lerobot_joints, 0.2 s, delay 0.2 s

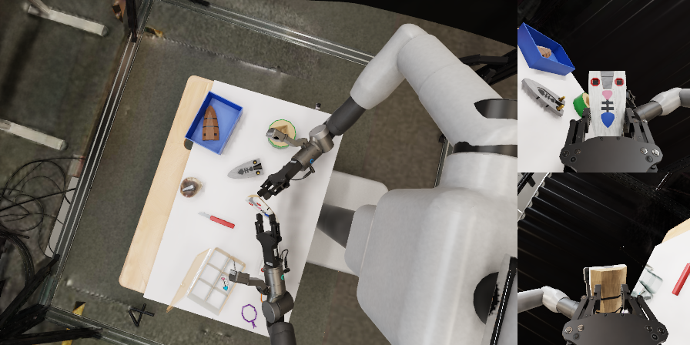R joints 27 51 -94 -90 115 -29 55, 311 -48 189, 53 81 24, 50 -8 -86, 28. L joints -42 55 109 -98 -106 -31 -44, 290 18 180, 38 -92 7, -59 -18 79, 50. Camera 325 -62 927, 2 -6 -100, -97 -25 -1
{"right_j1.pos": 26.6, "right_j2.pos": 51.2, "right_j3.pos": -93.8, "right_j4.pos": -90.4, "right_j5.pos": 115.1, "right_j6.pos": -29.1, "right_j7.pos": 55.1, "right_grip.pos": 39, "left_j1.pos": -41.8, "left_j2.pos": 54.9, "left_j3.pos": 109.1, "left_j4.pos": -98.0, "left_j5.pos": -105.9, "left_j6.pos": -31.5, "left_j7.pos": -43.6, "left_grip.pos": 69}

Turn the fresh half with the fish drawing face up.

{"right_j1.pos": 36.0, "right_j2.pos": 60.9, "right_j3.pos": -97.5, "right_j4.pos": -99.8, "right_j5.pos": 106.1, "right_j6.pos": -20.3, "right_j7.pos": 37.7, "right_grip.pos": 28, "left_j1.pos": -47.5, "left_j2.pos": 57.3, "left_j3.pos": 114.3, "left_j4.pos": -105.2, "left_j5.pos": -88.3, "left_j6.pos": -31.9, "left_j7.pos": -19.7, "left_grip.pos": 11}
